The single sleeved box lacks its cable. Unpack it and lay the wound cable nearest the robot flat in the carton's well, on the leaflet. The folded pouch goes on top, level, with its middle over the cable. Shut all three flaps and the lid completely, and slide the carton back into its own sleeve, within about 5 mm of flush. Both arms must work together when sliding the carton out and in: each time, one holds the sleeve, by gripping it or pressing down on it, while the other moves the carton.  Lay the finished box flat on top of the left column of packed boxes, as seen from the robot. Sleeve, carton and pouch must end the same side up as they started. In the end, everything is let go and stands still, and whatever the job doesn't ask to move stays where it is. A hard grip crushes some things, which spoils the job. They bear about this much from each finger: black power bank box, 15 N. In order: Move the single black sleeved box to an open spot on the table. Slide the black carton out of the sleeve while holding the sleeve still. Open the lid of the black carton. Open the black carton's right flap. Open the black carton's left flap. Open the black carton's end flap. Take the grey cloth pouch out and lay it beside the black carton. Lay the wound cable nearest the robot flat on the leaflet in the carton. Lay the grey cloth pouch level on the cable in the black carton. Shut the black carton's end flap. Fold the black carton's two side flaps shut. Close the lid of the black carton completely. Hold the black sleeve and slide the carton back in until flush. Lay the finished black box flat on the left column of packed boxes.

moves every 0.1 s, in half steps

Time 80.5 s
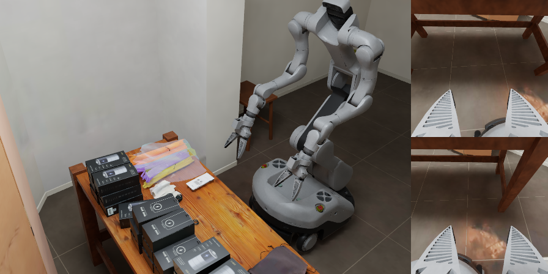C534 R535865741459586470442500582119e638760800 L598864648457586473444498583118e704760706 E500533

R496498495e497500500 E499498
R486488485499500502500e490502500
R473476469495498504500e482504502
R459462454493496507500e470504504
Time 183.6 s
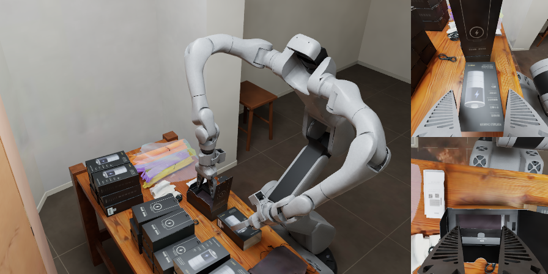C534 R496818599499600502565503424089e485667651 L534816553461575553581501559113e613679500 E500549

R502500494498500499500
R503500495497500498500
R503500495
R502500497498500499500
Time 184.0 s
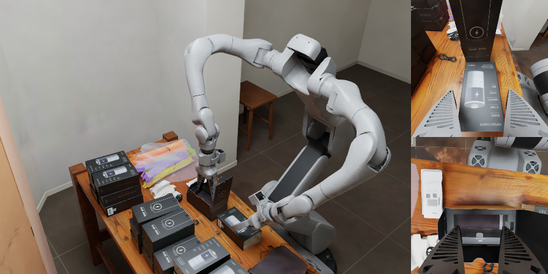C534 R497818598500600501565501424089e485667651 L534816553461575553581501559113e613679500 E500549

hold
hold
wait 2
R500512500498500499495
R499524502498500499495
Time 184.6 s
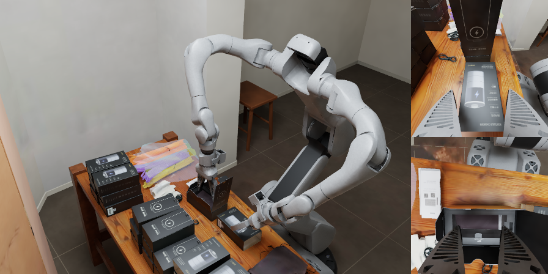C534 R497819598500600500565500424086e484668651 L534816553461575553581501559113e613679500 E500549

R497530505500502500495
R498530503
R498526503
R499526502
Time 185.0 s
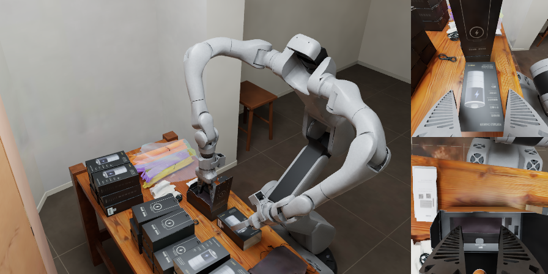C534 R497825599500600500565500424082e484672651 L534816553461575553581501559113e613679500 E500549

R499526502
R499526502
R499522502
R498516499
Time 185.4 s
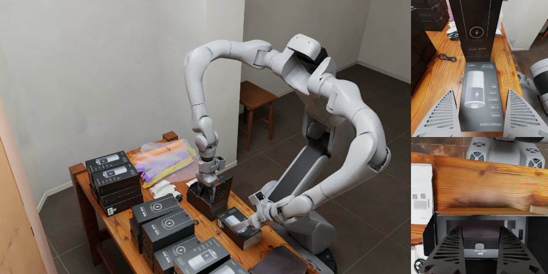C534 R497829599500600500565500424082e484675650 L534816553461575553581501559113e613679500 E500549

R498512499
R498510499
R498508499
R496506499
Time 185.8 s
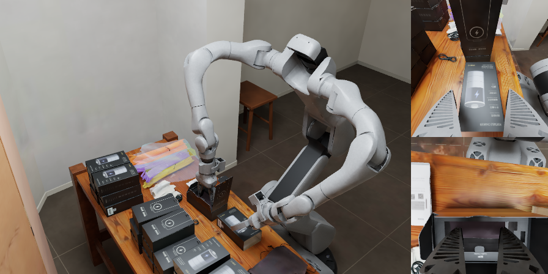C534 R497831599500600500565500424082e484677649 L534816553461575553581501559113e613679500 E500549

R494502501
R495502504
R495500504e497508508
R495492504
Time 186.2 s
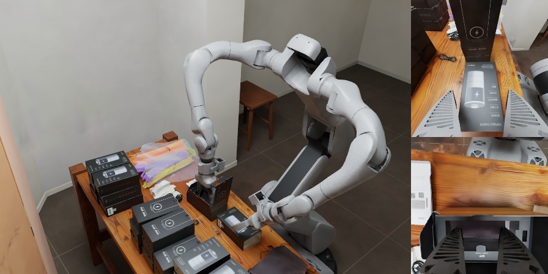C534 R496831599500600500565500424082e484677650 L534816553461575553581501559113e613679500 E500549

R499484502
R501486498501498498513
R501492496500500500513
R500496493500500500522
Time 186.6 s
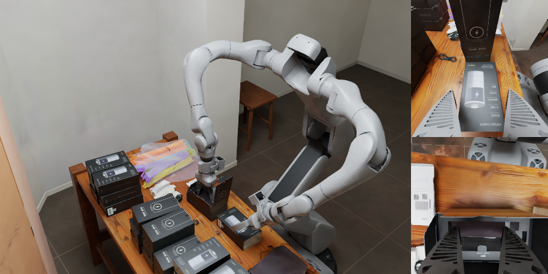C534 R497830600500600500565500424097e484677651 L534816553461575553581501559113e613679500 E500549

R500496493500500500517
R499500494500500500509
R501504496
R502506497
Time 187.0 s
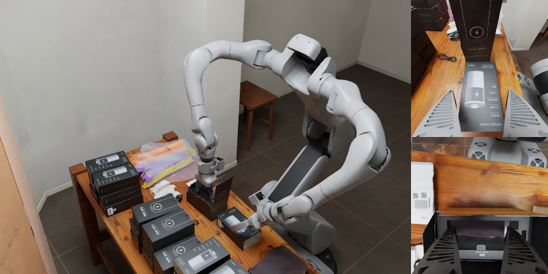C534 R497830600500600500565500424109e484677650 L534816553461575553581501559113e613679500 E500549

R502506497
R501504496
R499504494
R499504494
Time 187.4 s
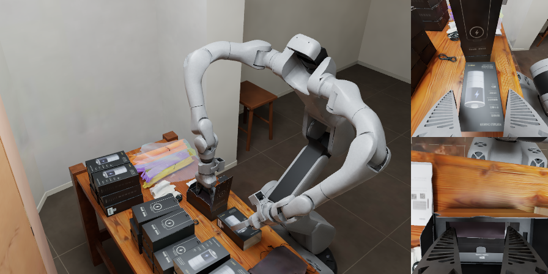C534 R497831600500600501565500424109e484678650 L534816553461575553581501559113e613679500 E500549

R501504496
R501504496
R499506494
R499506494
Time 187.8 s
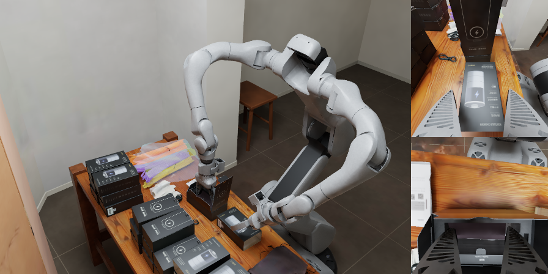C534 R497832600501600501565500424109e484679650 L534816553461575553581501559113e613679500 E500549

R499502494
R498502496
R498504496
R498506496
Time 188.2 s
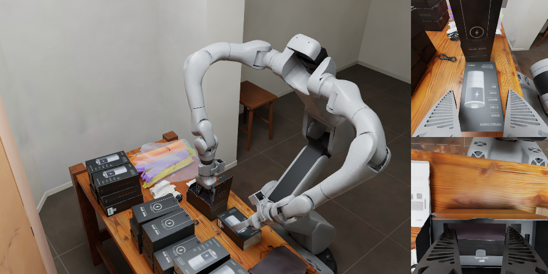C534 R497833600501600500565500424109e484679650 L534816553461575553581501559113e613679500 E500549

R498504496
R498502496500500500495
R499500497500500500495
R502500497500500500495
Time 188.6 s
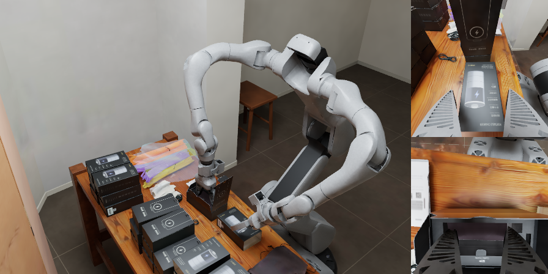C534 R497834600500600500565500424105e484680649 L534816553461575553581501559113e613679500 E500549

R502500497500500500495
R502500497500500500495
R499498497500500500495
R499498497500500500509
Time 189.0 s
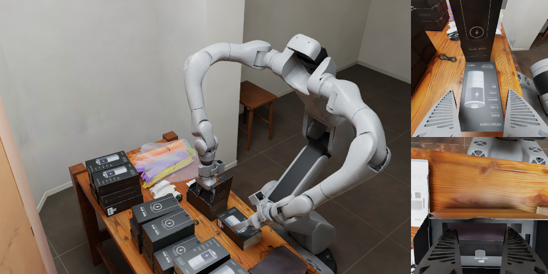C534 R497834599500600500565500424104e484680649 L534816553461575553581501559113e613679500 E500549

R500500500
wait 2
R500492500
R500484500
R500474500
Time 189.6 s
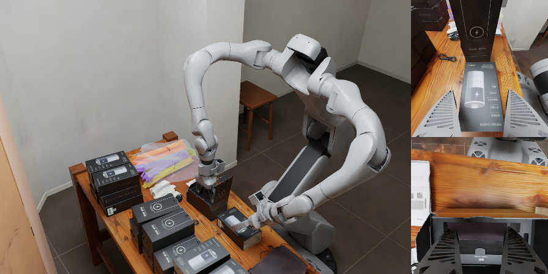C534 R497832599500600501565500424104e484679649 L534816553461575553581501559113e613679500 E500549

R498468499
R499466497
R498472496
R498472499
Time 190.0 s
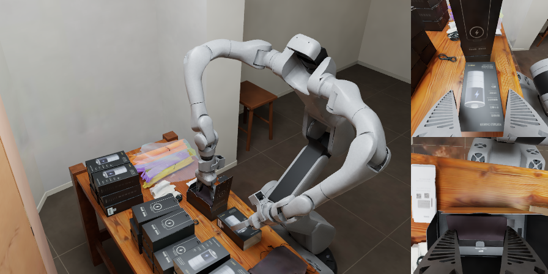C534 R497826599500600501565500424104e484674651 L534816553461575553581501559113e613679500 E500549

R498470499
R498466499
R498466499
R498466499
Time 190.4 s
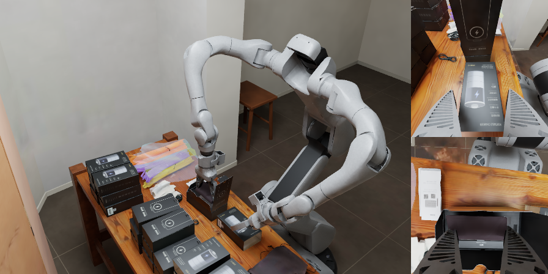C534 R497820600500600501565500424104e484670652 L534816553461575553581501559113e613679500 E500549

R498468499
R497468498
R498466499
R498476499
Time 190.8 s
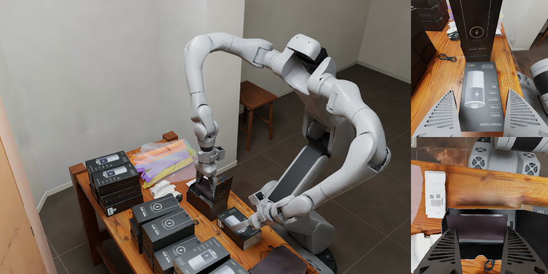C534 R497815600500600501565500424104e484665654 L534816553461575553581501559113e613679500 E500549

R503480502
R512478508
R513474509
R510472507
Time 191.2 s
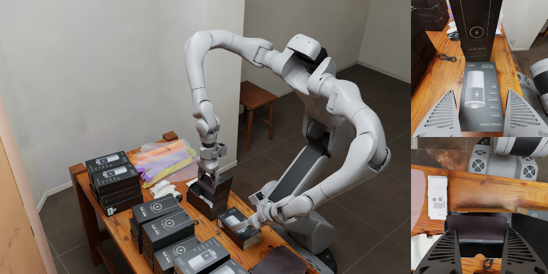C534 R499810601501600501566500425104e485662656 L534816553461575553581501559113e613679500 E500549

R504482505
R508492510
R515498517
R520500521
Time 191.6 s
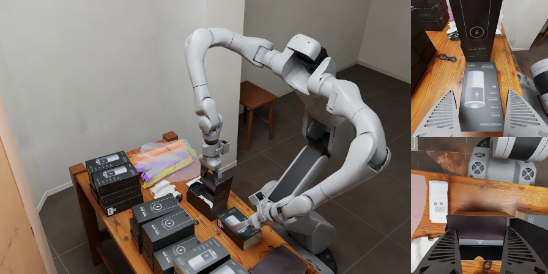C534 R502809603501600501565500424104e485660658 L534816553461575553581501559113e613679500 E500549

R518500520
R517500521
R510500517e498502518
R512500515e497504519
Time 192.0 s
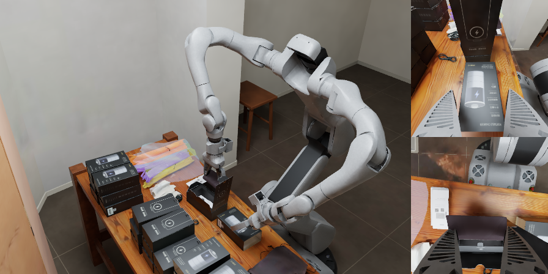C534 R506809607500600501565500424104e485660660 L534816553461575553581501559113e613679500 E500549

R518500517
R524500519
R520500521
R516500518
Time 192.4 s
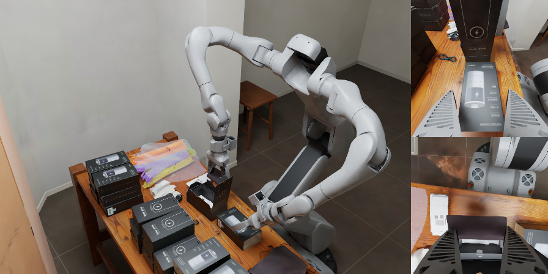C534 R511809611501600501565500424104e484660662 L534816553461575553581501559113e613679500 E500549

R512500515
R510508514
R509516511
R514524515e493526510
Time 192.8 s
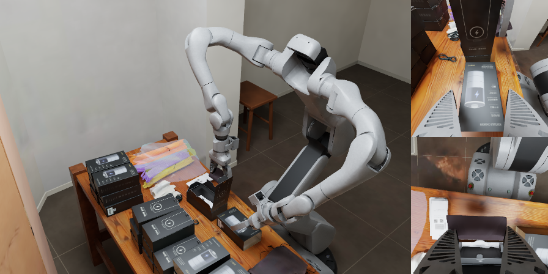C534 R513811613500600500565500424104e484661662 L534816553461575553581501559113e613679500 E500549

R515526517e492530512
R512516511
R505518503
R502526501
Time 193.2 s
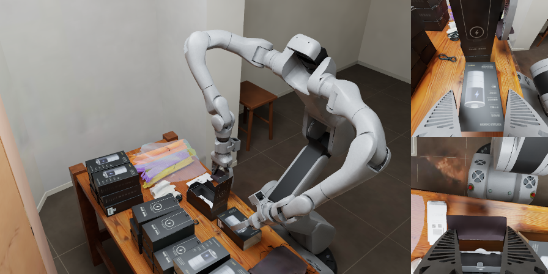C534 R515815615500600501565500424104e483666663 L534816553461575553581501559113e613679500 E500549

R500532500
R500532500
R499532502e496532502
R501532503e497534505
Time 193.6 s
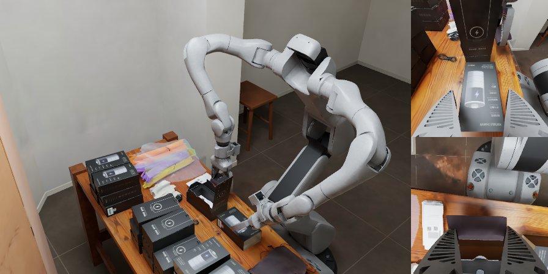C534 R515821615500600501565500424104e483671662 L534816553461575553581501559113e613679500 E500549

R502532501
R500522500
R499522497
R499528497
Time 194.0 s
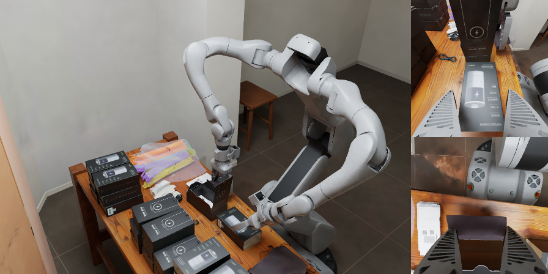C534 R515825615500600501565500424104e482675661 L534816553461575553581501559113e613679500 E500549

R499532497
R501532498
R501532498
R501532498e499532504
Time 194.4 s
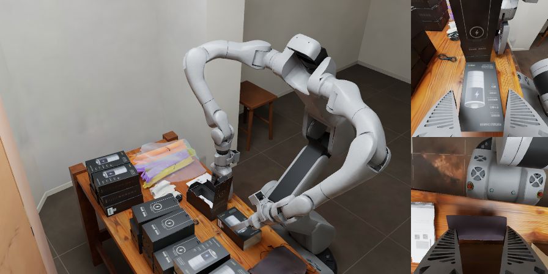C534 R515831615500600501565500424104e482680660 L534816553461575553581501559113e613679500 E500549

R501530498e501534506
R503522502
R502514501
R498510499
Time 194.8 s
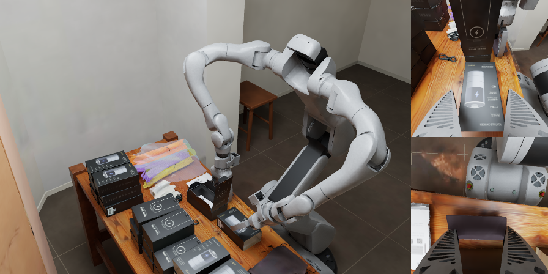C534 R515835615500600501565501424104e482684660 L534816553461575553581501559113e613679500 E500549

R499508497
R501508498
R501506498498500499514
R501504498498500499511
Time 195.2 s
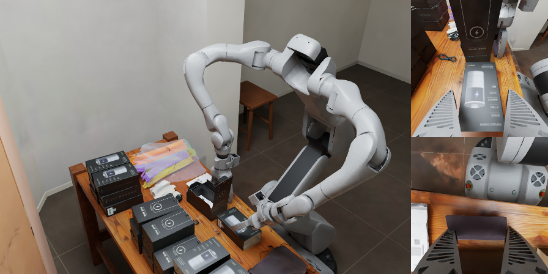C534 R515836615501600500565500424112e482685660 L534816553461575553581501559113e613679500 E500549

R500502500499500502505
hold
hold
hold
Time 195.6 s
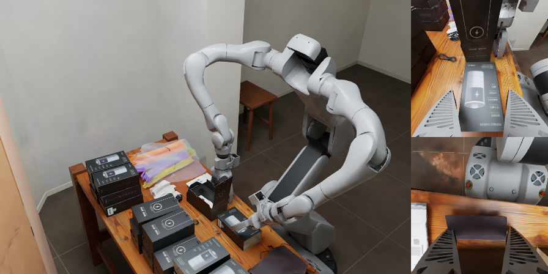C534 R515836614500600500565500424114e482685660 L534816553461575553581501559113e613679500 E500549

R499490502
R500478500
R497468498
R497466501
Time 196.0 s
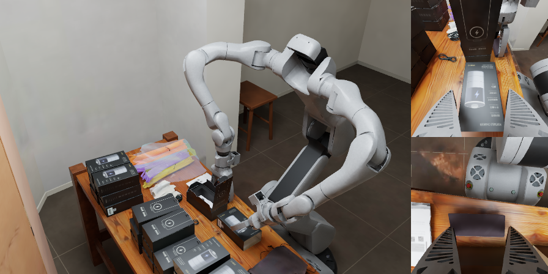C534 R515832614500600500565500424114e482682661 L534816553461575553581501559113e613679500 E500549

R497468501
R497468501500500500495
R497468501500500500495
R497466501e499482519
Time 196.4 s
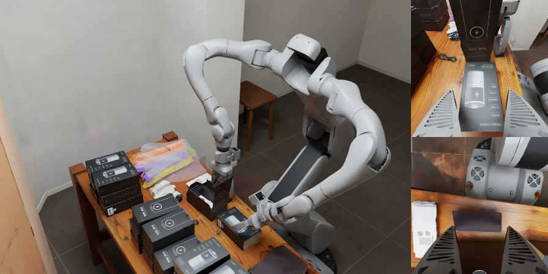C534 R515827615500600500565500424109e482678663 L534816553461575553581501559113e613679500 E500549

R497468501e499484519
R499466494
R497470493
R498470496500502500495
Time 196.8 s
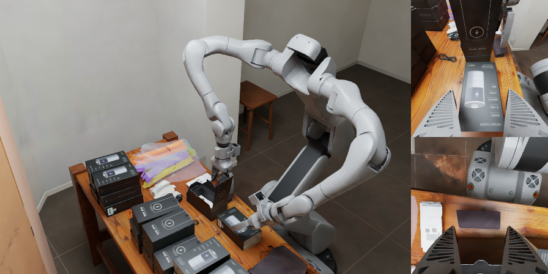C534 R515821615500600500565500424108e482674666 L534816553461575553581501559113e613679500 E500549

R498468496500502500495
R499466494500500500495
R499466494
R498466496
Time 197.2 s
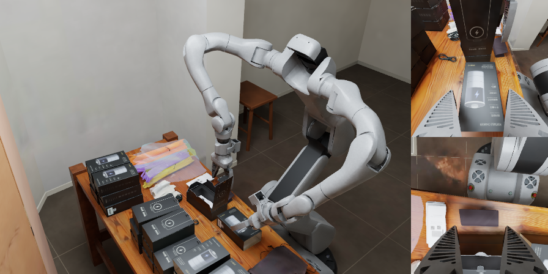C534 R515815615500600501565500424102e482670668 L534816553461575553581501559113e613679500 E500549

R498472496
R499472494500502500495
R499468494500502500495
R498466496
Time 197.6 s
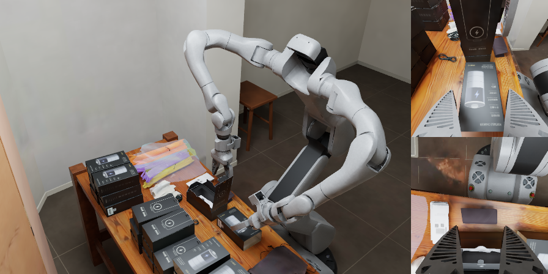C534 R515810615500600501565500424097e483667669 L534816553461575553581501559113e613679500 E500549

R498466496
R498466496
R499470494
R501482496
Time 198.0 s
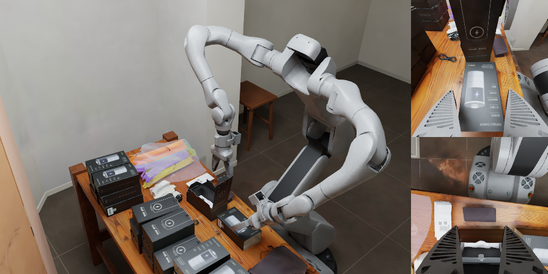C534 R515805615500600501565500424097e484663671 L534816553461575553581501559113e613679500 E500549

R499492497
R499496497
hold
hold
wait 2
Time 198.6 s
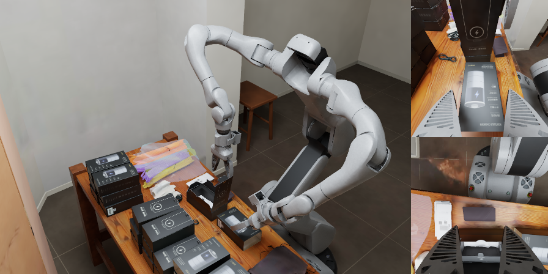C534 R515804615500600501565500424097e484663671 L534816553461575553581501559113e613679500 E500549

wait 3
R493502496e500502500
R477504484501502503500e497508493
R452510467501506506500e495516482
R435514453503512507500e493526471
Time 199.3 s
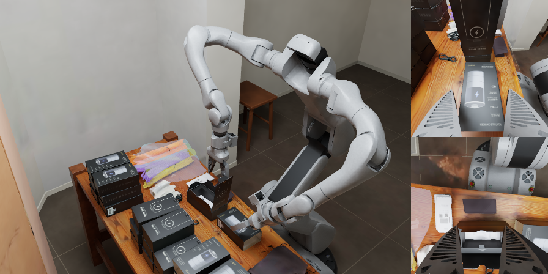C534 R508804609497600501562502422097e483665669 L534816553461575553581501559113e613679500 E500549

R424516441504514508500e493534464
R421514432503516507500e495542458
R427512426502520504500e496546456
R433510421501522503500e497552454
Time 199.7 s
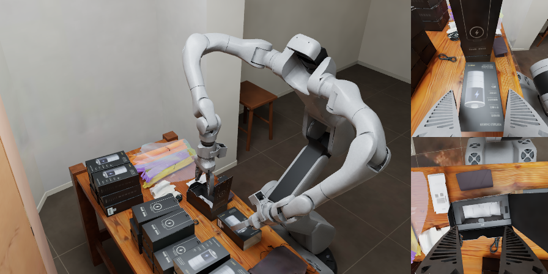C534 R491805593493600502551505414097e483672661 L534816553461575553581501559113e613679500 E500549

R444508419500522500500e502554455
R457506425499524494500e503554456
R467504431498522492500e506550463
R474504442498520492500e506548466
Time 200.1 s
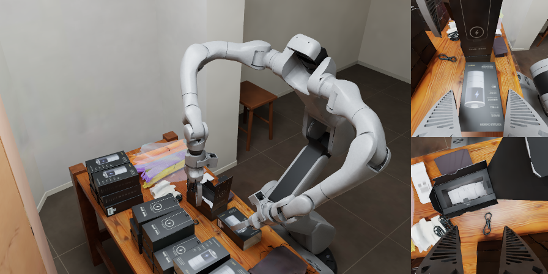C534 R482804577496600501537502407097e483681653 L534816553461575553581501559113e613679500 E500549

R485504454498518492500e507540471
R493506468500514493500e506532480
R498506482501508496500e503522488
R501508496e502510497
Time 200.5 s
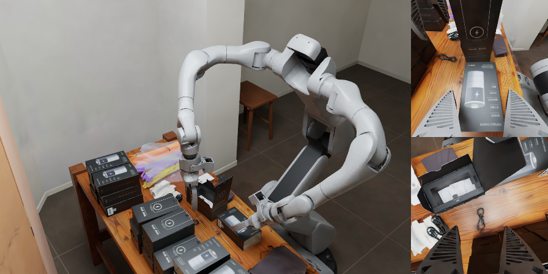C534 R480803570500600500529500404097e484687649 L534816553461575553581501559113e613679500 E500549

R502506501
R503504502
R503504502
R502504501
R501504503
R501504503
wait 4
R493528493499498502500e503524495
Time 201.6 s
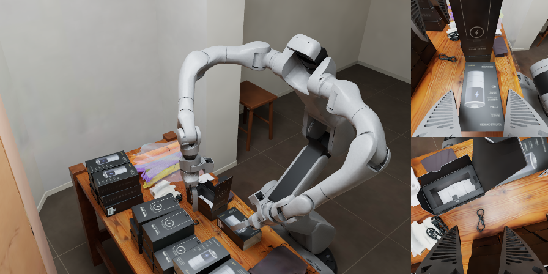C534 R480805570500600500529500404097e485689648 L534816553461575553581501559113e613679500 E500549

R485592483e519580479
R489646488e536624471
R506640509e536612479
R515576513e520556492
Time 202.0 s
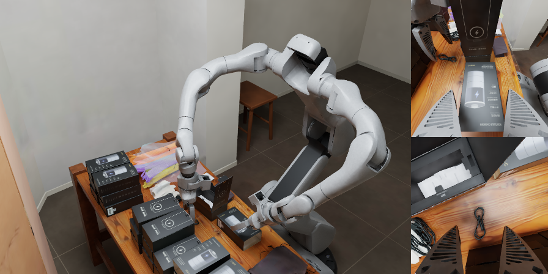C534 R477827569499600500529500404097e490705645 L534816553461575553581501559113e613679500 E500549

R509520504
R501498496
R498498496
R498498496
hold
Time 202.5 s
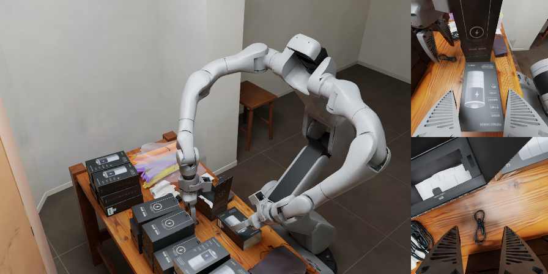C534 R478828569500600500530500404097e490707644 L534816553461575553581501559113e613679500 E500549

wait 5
R500506500501502498495
R502512501501502498495
R503516502500500500495
R503514502500500500495
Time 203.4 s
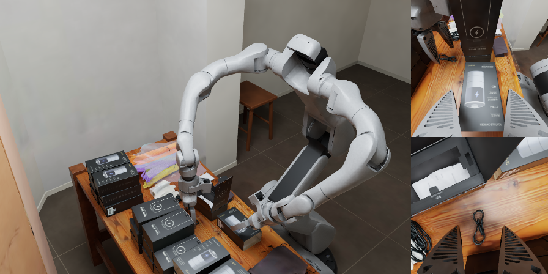C534 R478830569500600500529500404089e491708644 L534816553461575553581501559113e613679500 E500549

R501514503500500500495
R499514504500500500495
R500512507501500498495
R500512507503500499495
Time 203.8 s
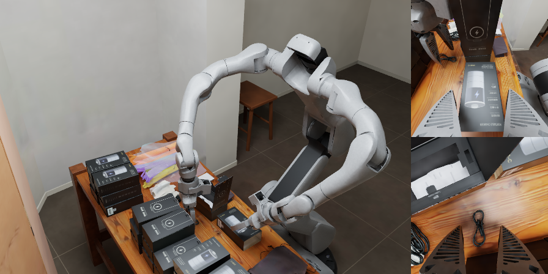C534 R478832569500600500529500404081e492709643 L534816553461575553581501559113e613679500 E500549

R502508504502500501495
R502508504500500500495
R499508504500500500495
R498510506502500501495
